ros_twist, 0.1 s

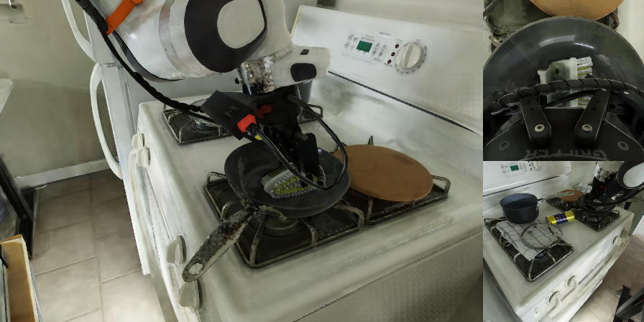R 567 -90 63, 27 -21 -94, -24 -96 15, 65. Camera 234 -372 351, 51 68 -53, 81 -59 3

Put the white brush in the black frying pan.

twist: {linear: {x: 0.000, y: 0.000, z: 0.000}, angular: {x: 0.00, y: 0.00, z: 0.00}}
gripper: {position: 0.025}
